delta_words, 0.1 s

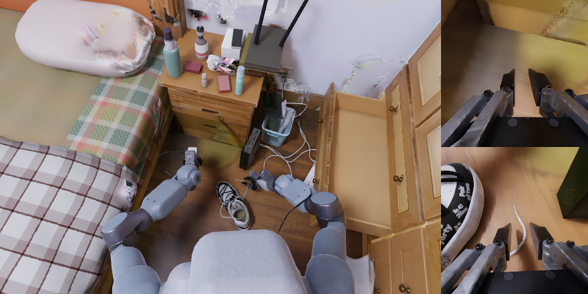R 142 1423 539, -58 74 35, 53 1 85, 27. L -124 1297 627, 0 74 67, 100 0 1, 19. Camera 1448, 1 88 47, 100 -1 0

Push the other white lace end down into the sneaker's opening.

R right 1 down 7 away 4 ccw 2 tipright 1 open 1 L right 0 open 1
